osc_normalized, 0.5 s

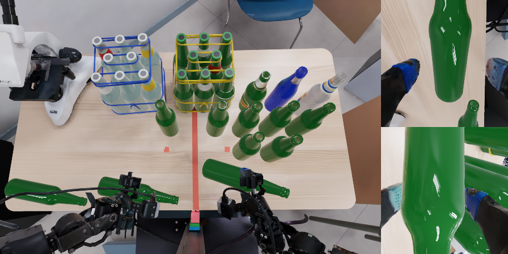R 181 -146 117, 65 11 -75, 75 10 66, 65. L 134 189 101, 15 -4 -99, -97 20 -15, 74. Camera 155 -4 873, 25 2 -97, -1 -100 -2

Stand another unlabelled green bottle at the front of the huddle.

[-0.022, -0.158, 0.105, -0.434, -0.089, 0.320, 0.49, 0.000, 0.000, 0.000, 0.000, 0.000, 0.000, -0.62]
